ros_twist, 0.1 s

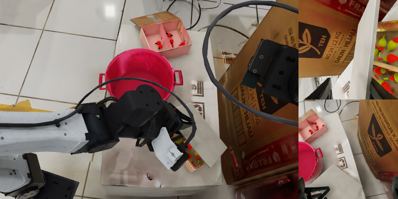R 270 -180 706, 64 4 -77, -1 -100 -6, 98. L 221 -84 469, 38 -79 -48, -55 22 -80, 40. Camera -6 -5 1049, 42 4 -91, 29 -95 10

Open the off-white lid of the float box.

right_twist: {linear: {x: 0.000, y: 0.000, z: 0.000}, angular: {x: 0.00, y: 0.00, z: 0.00}}
right_gripper: {position: 0.098}
left_twist: {linear: {x: 0.000, y: 0.000, z: 0.000}, angular: {x: 0.00, y: 0.00, z: 0.00}}
left_gripper: {position: 0.039}
